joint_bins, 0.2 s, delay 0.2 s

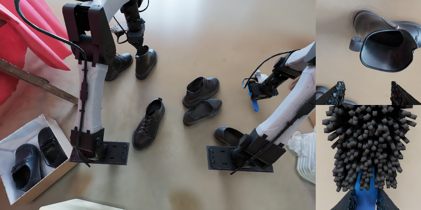R joints -33 135 75 -28 0 -33, 324 -457 49, 2 -2 -100, 1 -100 2, 22. L joints -12 142 138 -80 0 -103, 490 145 251, 10 -2 -99, 99 0 10, 50. Camera -73 9 705, 46 6 -89, 5 -100 -4

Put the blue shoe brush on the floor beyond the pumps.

128 128 128 129 128 128 0 128 128 129 128 128 128 136
